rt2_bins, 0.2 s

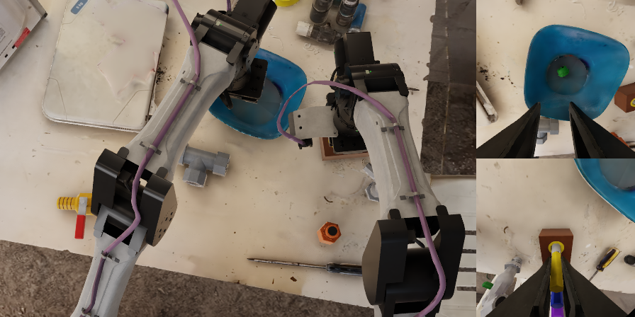R 438 -124 70, 1 -2 -100, 97 26 0, 13. L 485 74 95, 11 -4 -99, -5 -100 4, 40. Camera 142 12 990, 23 4 -97, 17 -99 0

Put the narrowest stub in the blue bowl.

0 129 128 128 128 127 128 255 121 134 129 133 129 99 141
